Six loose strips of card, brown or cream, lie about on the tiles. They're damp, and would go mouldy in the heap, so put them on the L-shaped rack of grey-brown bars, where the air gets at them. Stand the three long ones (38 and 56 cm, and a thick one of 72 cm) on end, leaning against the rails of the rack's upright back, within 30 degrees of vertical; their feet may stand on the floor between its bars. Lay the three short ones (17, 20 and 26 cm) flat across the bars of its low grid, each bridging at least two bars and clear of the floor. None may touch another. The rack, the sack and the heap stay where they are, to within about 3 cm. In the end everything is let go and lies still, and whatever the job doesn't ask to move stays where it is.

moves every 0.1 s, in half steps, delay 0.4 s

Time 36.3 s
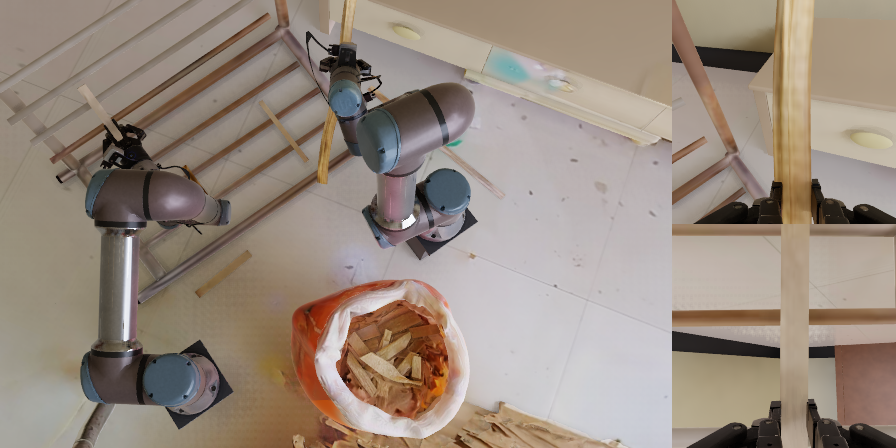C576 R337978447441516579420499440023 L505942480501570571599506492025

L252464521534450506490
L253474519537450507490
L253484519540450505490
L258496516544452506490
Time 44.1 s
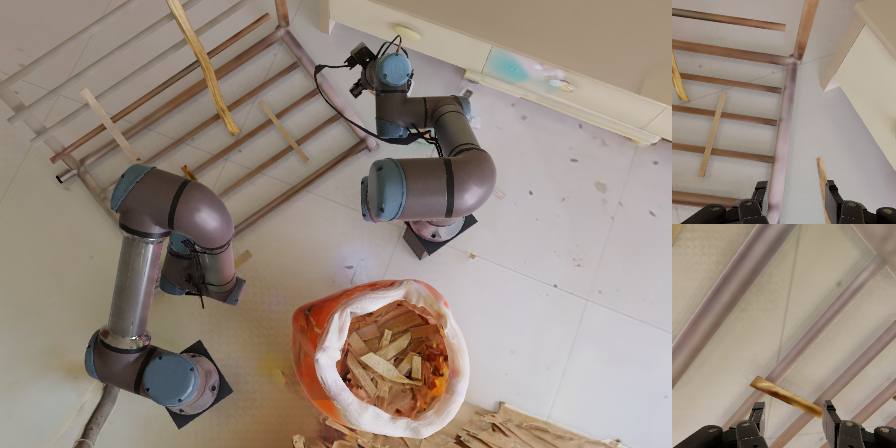C576 R396999389491588546406477526050 L521947465483592534574489566050

R597554396450546502500 L726486439466500486500
R585550409456542502500 L721484437468500488500
R566540431467532502500 L695484442471498491500
R549530450475524502500 L671484446475498494500
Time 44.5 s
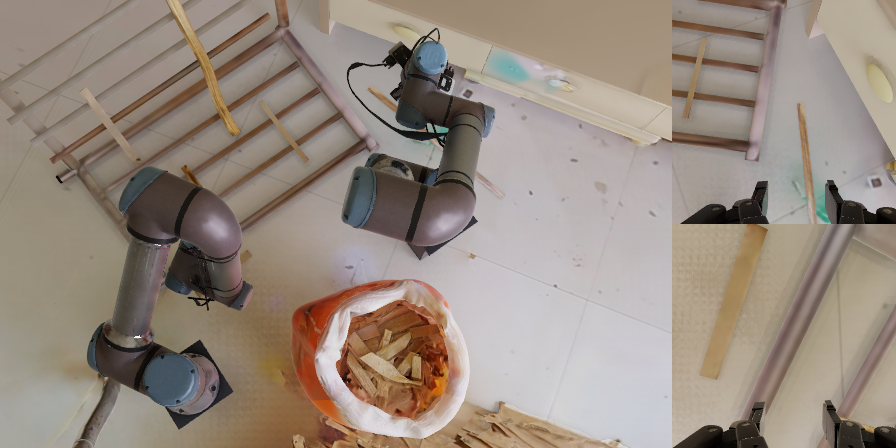C576 R411999375499597524415486551050 L549947459493598520574491567050

R531520466483516502500 L630486457481498495500
R517514479489510502500 L598490468486500497500
R509508488494504501500 L562494480492500498500
R504506493 L538496488
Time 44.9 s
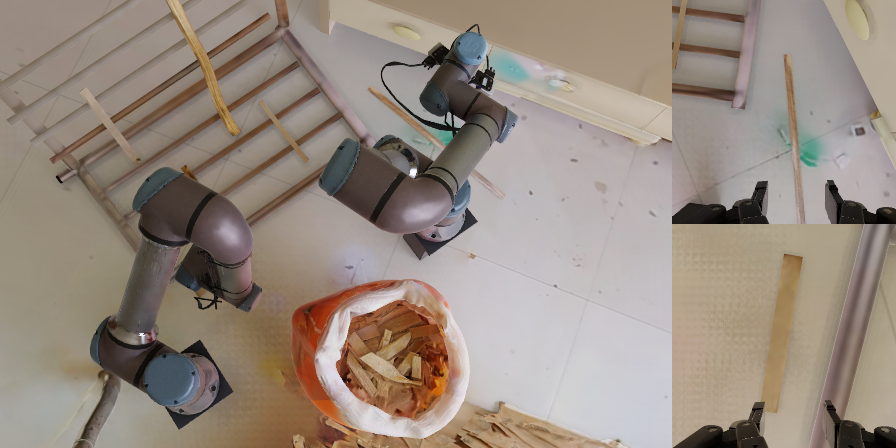C576 R421999364501600506426497567050 L576945453499600507574496568050

R501504496 L520498494
R501504496 L509500496
R500502498 L504500499
hold
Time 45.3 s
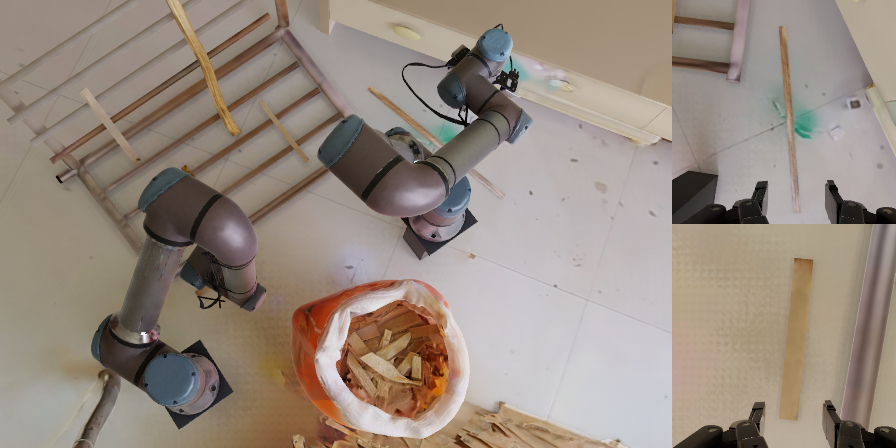C576 R424999361500600500429500570050 L589944448500600501573499568050

hold
hold
hold
R490508491500504500500 L500516502
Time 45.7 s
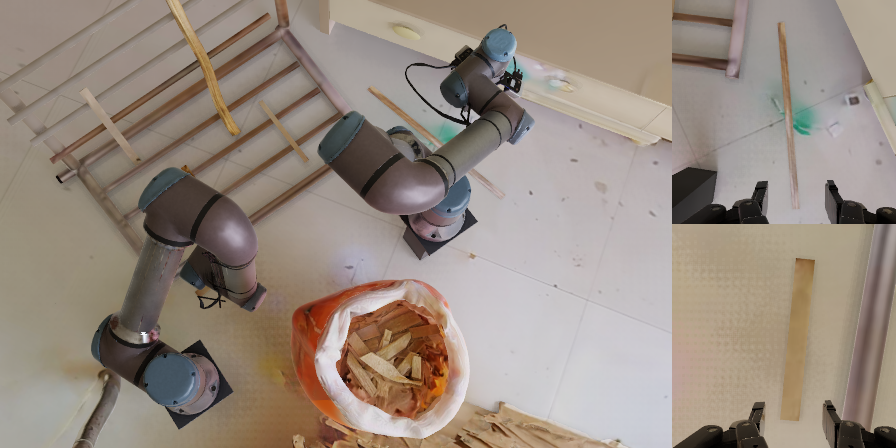C576 R424999360500600500429500570050 L590944448500600500573500568050

R479514483 L497530503
R457534465500510500500 L490572508498498500500
R434552447500514500500 L483610512498496500500
R429572444500514500500 L477644517
R431584444500514500500 L473668520500494500500
R447582456500510500500 L471680520
R462576468500508502500 L469688519500494500500
R476560480 L467690519
